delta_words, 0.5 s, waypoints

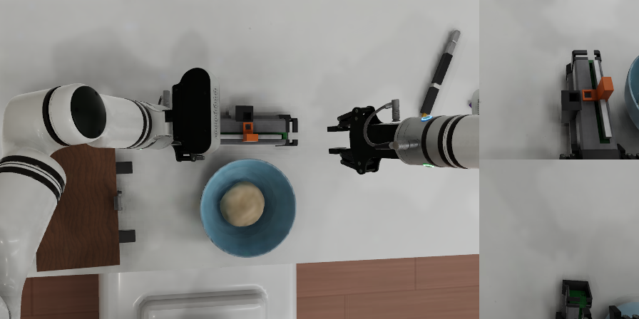R 306 710 22, -27 96 4, 11 7 -99, 25. L 123 809 36, 54 84 0, 1 -1 -100, 44. Camera 854, 22 98 -1, 98 -22 0

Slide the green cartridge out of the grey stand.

R left 92 down 26 away 5 tipnear 5 cw 5 tipleft 14 close 1 L right 0 tipaway 0 close 44
